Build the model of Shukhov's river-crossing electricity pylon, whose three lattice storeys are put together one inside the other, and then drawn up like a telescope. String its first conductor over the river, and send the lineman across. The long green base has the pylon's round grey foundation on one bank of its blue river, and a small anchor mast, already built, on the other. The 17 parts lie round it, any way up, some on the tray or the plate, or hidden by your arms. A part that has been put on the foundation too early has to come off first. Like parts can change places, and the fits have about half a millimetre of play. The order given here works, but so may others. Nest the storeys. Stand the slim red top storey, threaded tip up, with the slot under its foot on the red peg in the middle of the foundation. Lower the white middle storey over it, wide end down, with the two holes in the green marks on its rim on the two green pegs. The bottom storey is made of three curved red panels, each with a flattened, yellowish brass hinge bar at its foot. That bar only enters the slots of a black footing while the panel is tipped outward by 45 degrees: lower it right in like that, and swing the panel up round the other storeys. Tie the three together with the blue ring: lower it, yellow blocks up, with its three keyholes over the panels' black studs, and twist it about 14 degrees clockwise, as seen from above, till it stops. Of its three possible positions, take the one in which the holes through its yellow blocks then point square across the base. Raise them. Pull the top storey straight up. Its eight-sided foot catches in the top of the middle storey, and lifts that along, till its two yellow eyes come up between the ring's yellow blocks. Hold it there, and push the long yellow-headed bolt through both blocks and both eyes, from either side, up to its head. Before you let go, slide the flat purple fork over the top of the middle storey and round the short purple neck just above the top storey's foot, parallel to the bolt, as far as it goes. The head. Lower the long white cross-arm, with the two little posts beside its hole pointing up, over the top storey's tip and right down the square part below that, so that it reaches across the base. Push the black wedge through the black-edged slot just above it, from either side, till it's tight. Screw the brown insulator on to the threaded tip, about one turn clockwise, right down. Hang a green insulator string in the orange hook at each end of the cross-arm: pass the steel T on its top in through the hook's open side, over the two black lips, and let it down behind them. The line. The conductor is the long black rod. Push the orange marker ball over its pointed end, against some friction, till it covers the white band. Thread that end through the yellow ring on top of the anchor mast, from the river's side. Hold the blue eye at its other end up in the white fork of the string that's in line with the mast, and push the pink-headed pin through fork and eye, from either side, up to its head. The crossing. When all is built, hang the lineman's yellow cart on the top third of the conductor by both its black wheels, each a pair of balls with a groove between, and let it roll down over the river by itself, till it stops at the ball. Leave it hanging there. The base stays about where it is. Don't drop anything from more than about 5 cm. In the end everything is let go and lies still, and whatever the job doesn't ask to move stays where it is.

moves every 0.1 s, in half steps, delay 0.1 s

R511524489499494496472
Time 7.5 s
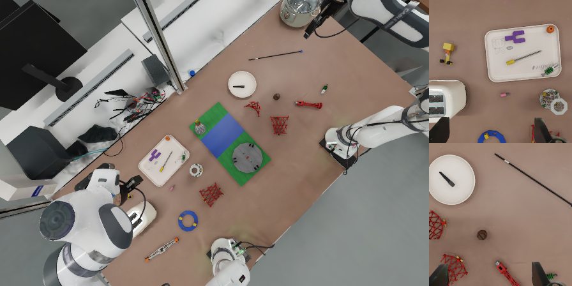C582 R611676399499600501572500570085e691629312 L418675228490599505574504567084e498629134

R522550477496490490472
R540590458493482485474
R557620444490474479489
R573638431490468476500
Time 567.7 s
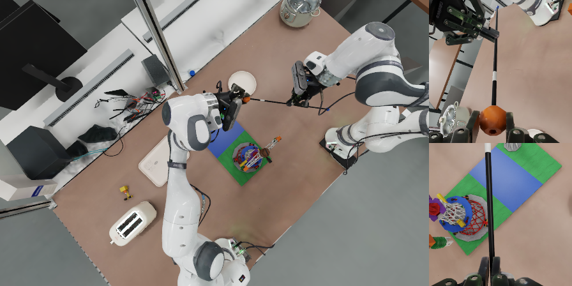C582 R584684318475595483500518598006e715627294 L534671320577553535479574436028e483659178

R496498499 L530508498
R496498499 L530508498
R496498499 L530508498
R496498499 L530508498
R496498499 L527508498
R496498499 L523508500
R496498499 L520506500
R496498499 L517506500
R496498499 L514506500
R496498499 L511506500
R496498499 L510506501
R496498499 L509506503
R496498499 L509508506
L509510508
R504502501 L509510508
R504502501 L509510508
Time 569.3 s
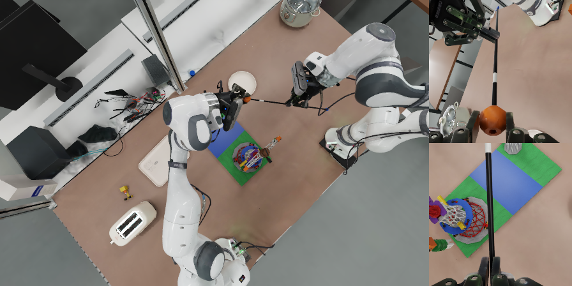C582 R582683318474595483499517599005e715627294 L535671320577553535478574436028e483659178

R504504501 L509510508
R504502501 L510510507
R504502501 L511510508
R504502501 L511510508
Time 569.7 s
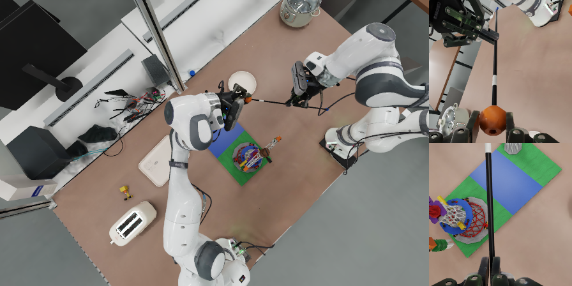C582 R582683318474595483499517599005e715627294 L536672320577553534478574436028e484659178

R504502501 L509510508
R504502501 L506510508
R504502501 L503508508
R504502501 L503508508
R504502501 L503508508
R504502501 L503508508
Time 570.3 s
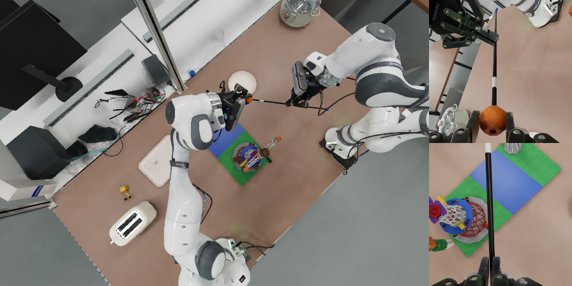C582 R583683318474595483499517599005e715627294 L537672320578553534478574436028e484659178

L502506507
L501504504
hold
R499498496
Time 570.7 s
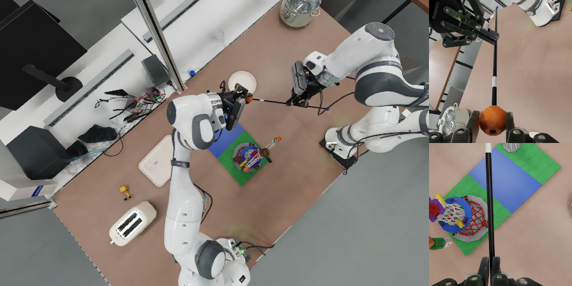C582 R583684318475595483500517599005e715627294 L537673321578553535479574436028e484659179

R499498496
R499498496
R499498496
R499498496
R499498496
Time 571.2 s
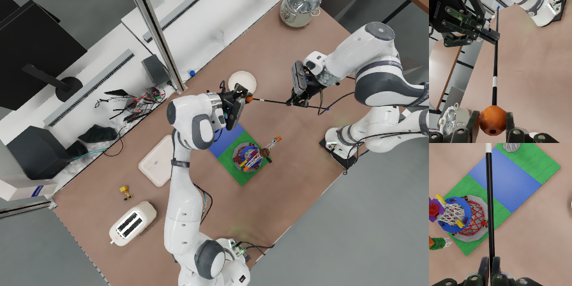C582 R583684319475595483500517599005e715627294 L537673321578552535480574436028e484659179

R499498496
R499500496
R499500496
R499500496
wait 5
L511504500
L521508498
L533510498
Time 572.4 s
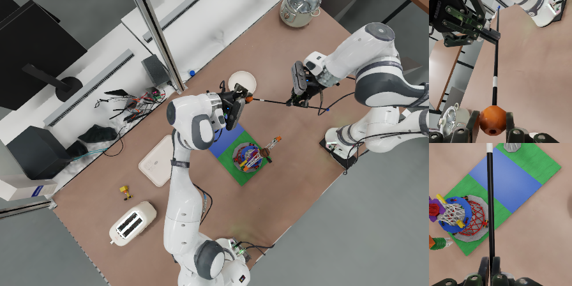C582 R583684318475595483499517599006e715627294 L538673321578552535479574436028e484659178

L540510499
L541510501
L544508501
L541508501
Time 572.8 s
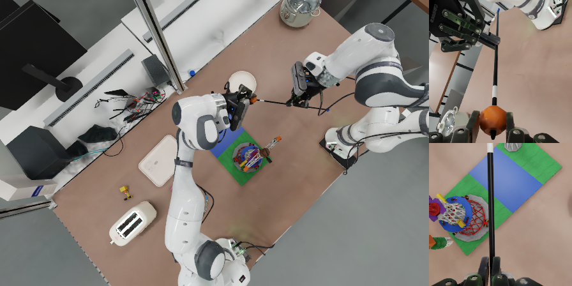C582 R583684318475595483499517599006e715627294 L543674320579551534480574436028e484659178

L535506501
L530506501
L524504501
L523504500
